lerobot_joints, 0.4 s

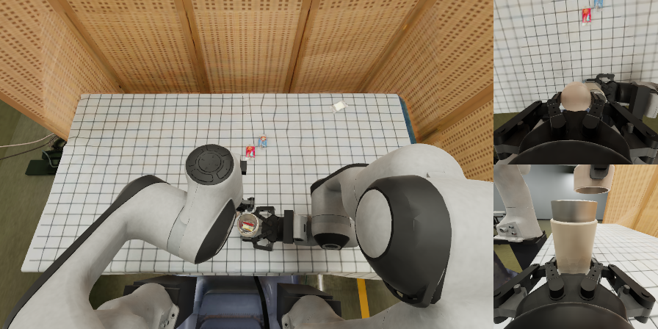R joints -9 24 6 -160 90 108 131, 257 -32 64, 2 97 -26, 100 -2 0, 60. L joints 2 -31 -43 -156 -27 130 -63, 288 15 209, 0 0 -100, -1 -100 0, 60. Camera 167 -49 854, 36 3 -93, 7 -100 -1
{"right_j1.pos": -8.8, "right_j2.pos": 24.2, "right_j3.pos": 6.4, "right_j4.pos": -160.0, "right_j5.pos": 89.8, "right_j6.pos": 107.6, "right_j7.pos": 130.5, "right_grip.pos": 70, "left_j1.pos": 1.7, "left_j2.pos": -30.8, "left_j3.pos": -43.2, "left_j4.pos": -156.3, "left_j5.pos": -26.9, "left_j6.pos": 129.6, "left_j7.pos": -63.0, "left_grip.pos": 71}

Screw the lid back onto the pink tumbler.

{"right_j1.pos": -8.8, "right_j2.pos": 24.2, "right_j3.pos": 6.4, "right_j4.pos": -160.0, "right_j5.pos": 89.8, "right_j6.pos": 107.6, "right_j7.pos": 130.5, "right_grip.pos": 23, "left_j1.pos": 0.0, "left_j2.pos": -30.2, "left_j3.pos": -46.8, "left_j4.pos": -154.7, "left_j5.pos": -28.2, "left_j6.pos": 129.3, "left_j7.pos": -67.6, "left_grip.pos": 24}
